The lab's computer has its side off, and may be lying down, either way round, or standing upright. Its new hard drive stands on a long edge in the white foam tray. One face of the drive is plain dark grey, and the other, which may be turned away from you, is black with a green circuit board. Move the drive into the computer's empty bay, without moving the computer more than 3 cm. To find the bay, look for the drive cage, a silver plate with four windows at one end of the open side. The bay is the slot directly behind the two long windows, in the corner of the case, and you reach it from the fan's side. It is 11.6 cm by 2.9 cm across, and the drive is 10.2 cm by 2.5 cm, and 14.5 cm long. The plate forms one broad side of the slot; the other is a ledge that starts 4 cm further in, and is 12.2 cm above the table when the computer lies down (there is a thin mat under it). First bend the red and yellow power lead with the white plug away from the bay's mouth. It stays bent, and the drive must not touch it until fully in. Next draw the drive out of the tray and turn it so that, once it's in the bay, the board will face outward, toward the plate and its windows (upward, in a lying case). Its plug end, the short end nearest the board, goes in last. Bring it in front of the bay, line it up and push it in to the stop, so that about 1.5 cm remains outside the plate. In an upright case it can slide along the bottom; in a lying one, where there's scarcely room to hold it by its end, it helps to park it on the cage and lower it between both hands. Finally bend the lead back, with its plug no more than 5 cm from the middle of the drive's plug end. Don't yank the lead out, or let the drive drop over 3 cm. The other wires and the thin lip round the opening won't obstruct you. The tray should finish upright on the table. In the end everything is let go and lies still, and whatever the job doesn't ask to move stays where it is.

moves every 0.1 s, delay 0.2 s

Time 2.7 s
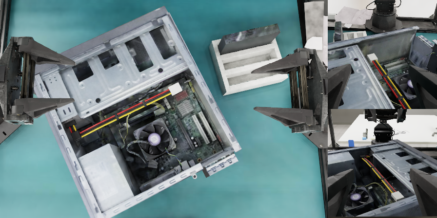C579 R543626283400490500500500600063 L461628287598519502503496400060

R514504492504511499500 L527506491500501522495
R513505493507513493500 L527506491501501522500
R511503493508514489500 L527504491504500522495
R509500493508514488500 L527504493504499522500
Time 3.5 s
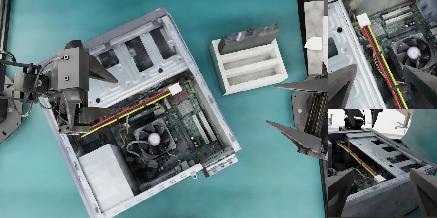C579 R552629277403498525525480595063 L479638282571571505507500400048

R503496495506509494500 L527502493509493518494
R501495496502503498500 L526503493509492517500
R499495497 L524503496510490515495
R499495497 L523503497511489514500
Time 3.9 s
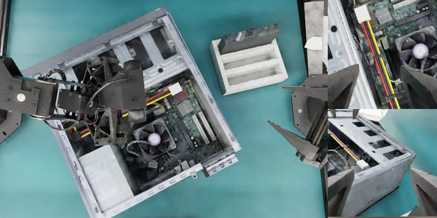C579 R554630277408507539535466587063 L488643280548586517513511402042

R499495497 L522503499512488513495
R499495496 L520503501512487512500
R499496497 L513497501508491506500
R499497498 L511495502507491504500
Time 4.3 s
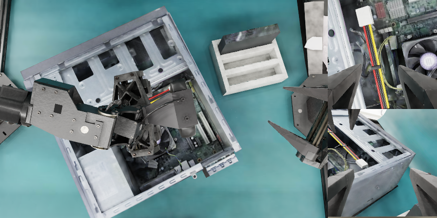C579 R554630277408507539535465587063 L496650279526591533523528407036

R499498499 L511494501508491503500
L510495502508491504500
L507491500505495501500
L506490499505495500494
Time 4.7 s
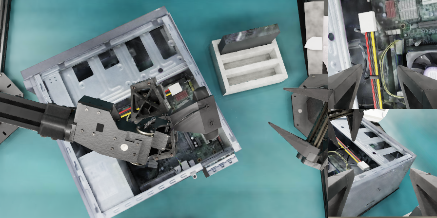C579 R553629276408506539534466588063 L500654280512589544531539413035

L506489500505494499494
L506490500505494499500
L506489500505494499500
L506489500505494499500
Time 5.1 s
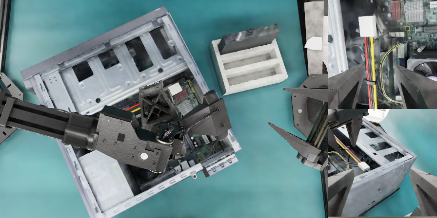C579 R553629276408506538534466588063 L502656281504587549535545418030

L506488500505495499500
L504486499503497498500
L502484499502499497500
L501483498501500496500
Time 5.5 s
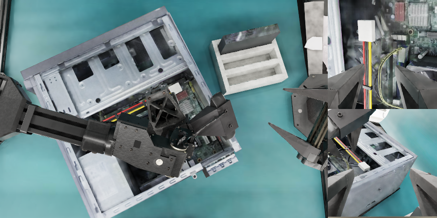C579 R553629276408507538534466588063 L504659281498584554538550422030

L501483499501500496500
L501482499501500496500
L501483499501500496500
L500485499500500497500
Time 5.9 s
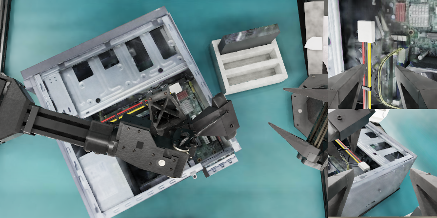C579 R553629276408507538534466588063 L504659282497584554538551423030

L500488498
L500489499
L500493500
L500496501
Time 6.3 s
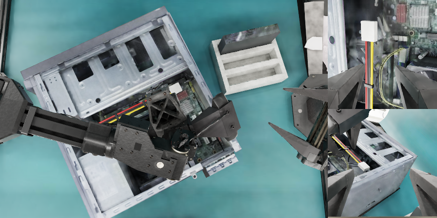C579 R553629276408507538534466588063 L504656281499584555539551423030

hold
hold
hold
hold
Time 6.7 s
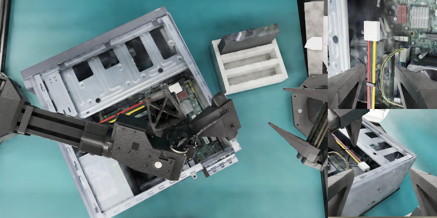C579 R553629276408507538534466588063 L504655281500584554540550423030

L496509510500499500500
L492517519
L493526525
L496532528
L498531524
L498528520
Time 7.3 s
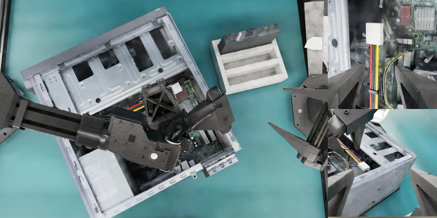C579 R553628276408506538534466588063 L503659285501584554540549423030

L497520512500499501494
L497513508501499501494
L497509505501499502493
L497507504
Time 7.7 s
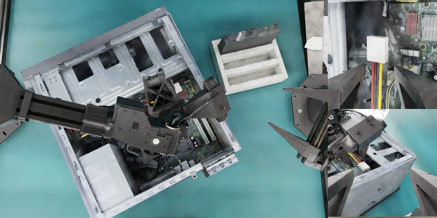C579 R553628276408506538534466588063 L503666291501584554540549423026

L497508503500498502484
L497507503500499502486
L497508503500499502493
L497507502
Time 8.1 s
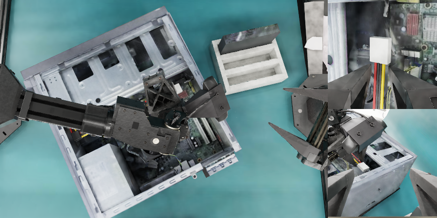C579 R553628276408506538534466588063 L503666291501584554541549423012

L499505501
L499505500
L498489500503499495500
L497471499506499488500
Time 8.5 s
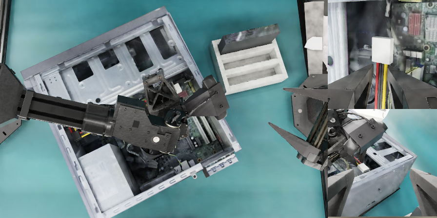C579 R553628276408506538534466588063 L503667292500584555541550423010

L494456497509499483500
L493445494510500480500
L489444492510501480500
L485446489511501480500
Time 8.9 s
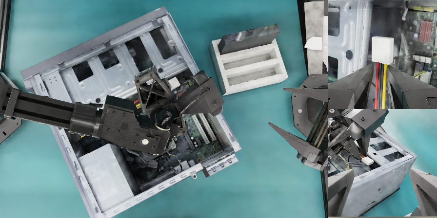C579 R553628276408506538534466588063 L501660294508579561550550429010

L481448486511500481500
L478451484511500482500
L475455483511500483500
L472457483511499483500
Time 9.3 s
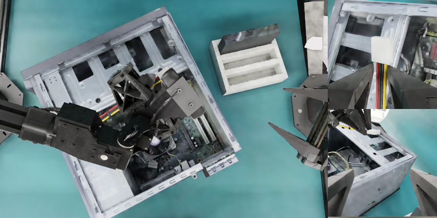C579 R553628276408506538534466588063 L497642293524565572564545437010

L481473486507500489526
L490488489503501496526
L498497495502502500517
L499495500
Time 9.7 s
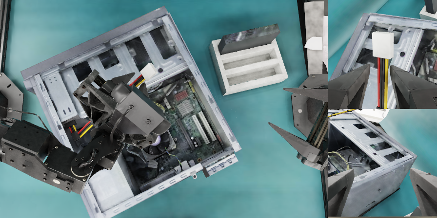C579 R553628276408506538534466588063 L489630289533553578572539443025

L500495500
L500495500
L500496499
L500498500
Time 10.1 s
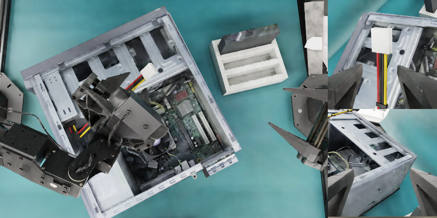C579 R553628276408506538534466588063 L489630288533552578572540443035

hold
hold
hold
hold
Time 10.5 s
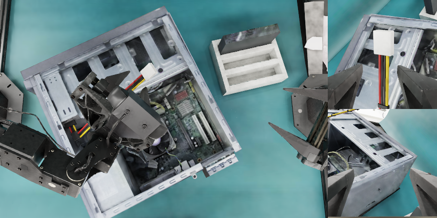C579 R553628276408506538534466588063 L489629288534552579572540443035

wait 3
L493488483499500499505
L486478466500500500505
L474471475493506499505
L467469493487512499500
L473476521485509498500
L485488536487504499500
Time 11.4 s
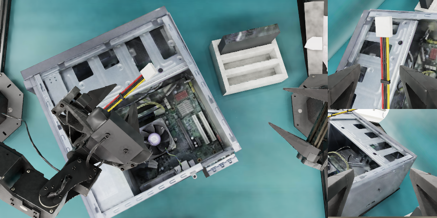C579 R553628276408506538534466588063 L482622280538555575568538437040

L493498541489501501500
L499501543491499501505
L503504542492497501505
L506506542492496501500
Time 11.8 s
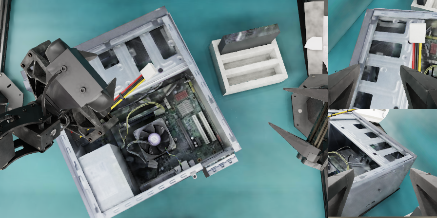C579 R553628276408506538534466588063 L476616292543564563564528428042

L506505530494497500500
L509505530494498499500
L513506531494500499500
L516506538493499499500
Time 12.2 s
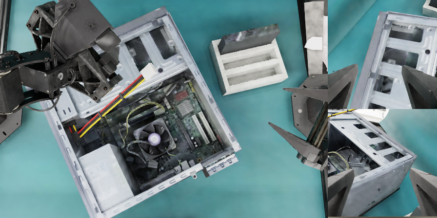C579 R553628276408506538534466588063 L477617305540569560566523429045

L513506531495498499500
L520510525495501499505
L528515522494504499505
L533518526494504499500
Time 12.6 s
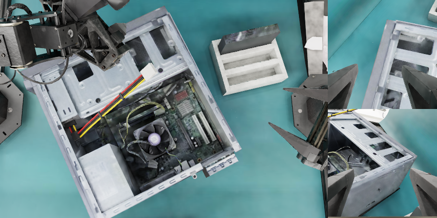C579 R553628276408506538534466588063 L480618316540572556566519428046

L525513523495502499500
L528515517496503499500
L534518513495505499500
L539522514495506499500
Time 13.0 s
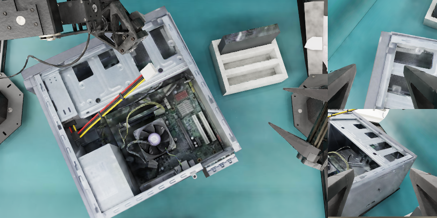C579 R553628276408506538534466588063 L488623324543575551563516424049

L530517512496504498500
L530516512496505497505
L535518511496506497505
L539521513496507496500
